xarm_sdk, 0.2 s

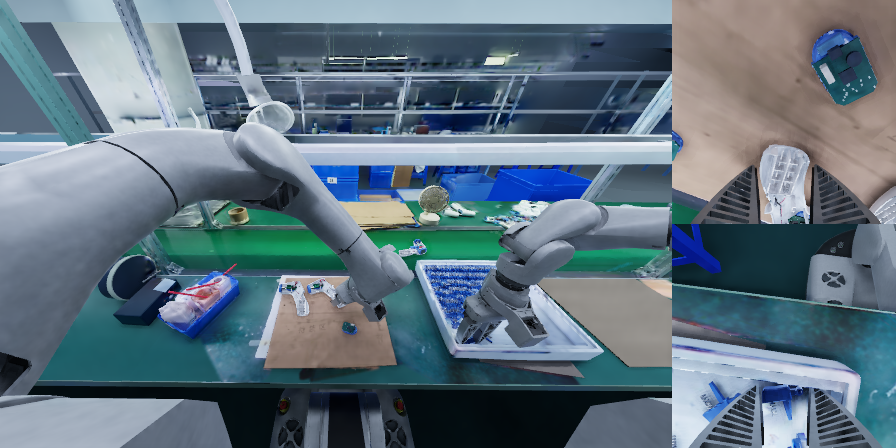R 170 -353 44, -1 0 -100, -12 99 0, 42. L 313 13 27, 41 30 -86, -62 78 -3, 47. Base. Camera -112 27 617, 84 0 -55, 0 -100 0
right.set_servo_cartesian([169.6, -352.9, 43.6, 179.9, -0.4, -173.0])
right.set_gripper_position(295)
left.set_servo_cartesian([312.8, 13.3, 26.8, -178.3, 30.7, -140.6])
left.set_gripper_position(335)
base.move(0.0, 0.0, 0.0)

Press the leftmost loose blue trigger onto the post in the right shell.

right.set_servo_cartesian([172.4, -353.8, 42.6, 179.8, 0.0, -172.6])
right.set_gripper_position(257)
left.set_servo_cartesian([313.4, 13.6, 25.8, -178.3, 30.8, -140.8])
left.set_gripper_position(291)
base.move(-0.2, -0.1, 0.0)
